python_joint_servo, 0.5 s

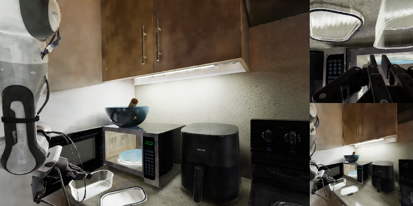R joints 24 20 17 -135 -99 124 152, 512 236 112, 77 -36 -53, 44 90 3, 15. Camera 6 -293 425, 93 37 0, 37 -93 -2
arm.servo_j([0.422, 0.353, 0.291, -2.352, -1.733, 2.159, 2.655])
arm.gripper.move(0.015)

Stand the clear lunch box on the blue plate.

arm.servo_j([0.431, 0.345, 0.302, -2.358, -1.724, 2.150, 2.707])
arm.gripper.move(0.016)
